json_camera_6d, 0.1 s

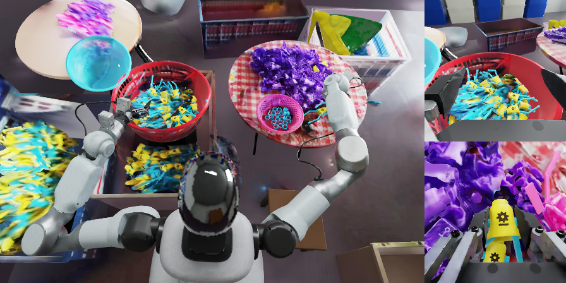R 635 -213 1250, 43 5 90, 67 65 -35, 33. L -310 -192 1038, 31 -69 66, 95 30 -12, 92. Camera 1044, 2 -47 -88
{"right": {"position": [0.635, -0.213, 1.250], "rotation": [0.608, -0.756, -0.242, 0.671, 0.652, -0.354], "gripper": 0.033}, "left": {"position": [-0.310, -0.192, 1.038], "rotation": [0.115, -0.660, -0.742, 0.945, 0.302, -0.122], "gripper": 0.092}}

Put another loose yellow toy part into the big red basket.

{"right": {"position": [0.637, -0.240, 1.206], "rotation": [0.611, -0.749, -0.256, 0.668, 0.661, -0.341], "gripper": 0.000}, "left": {"position": [-0.310, -0.192, 1.038], "rotation": [0.115, -0.660, -0.742, 0.945, 0.302, -0.122], "gripper": 0.092}}
